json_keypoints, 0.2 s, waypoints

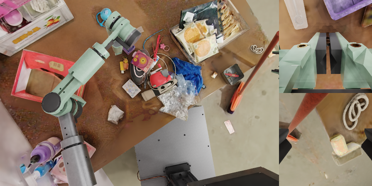R 396 -453 79, 27 -1 -96, 96 -2 27, 75. L 587 283 28, -1 0 -100, -99 -17 1, 3. Camera 352 299 960, 1 -10 -100, -17 -98 9
{"right": {"points": [364.0, -452.0, 194.6, 350.2, -452.2, 66.2, 442.1, -453.9, 91.7]}, "left": {"points": [588.3, 282.6, 147.9, 575.7, 280.6, 28.0, 598.9, 284.5, 27.8]}}

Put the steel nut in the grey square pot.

{"right": {"points": [363.9, -451.8, 194.6, 350.1, -452.1, 66.2, 442.0, -453.9, 91.8]}, "left": {"points": [589.6, 282.2, 158.2, 579.4, 280.4, 38.2, 599.2, 283.7, 38.2]}}
